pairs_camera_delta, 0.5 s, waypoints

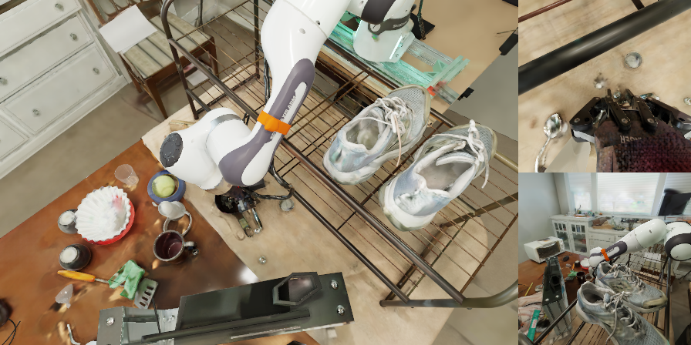R -15 67 822, 45 32 83, 21 87 -45, 38. Camera 790, -1 -46 -89

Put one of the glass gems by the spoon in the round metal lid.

position x=+5 y=+4 z=+6 rotation rx=+0.4 ry=+0.7 rz=+1.3 grip=+1
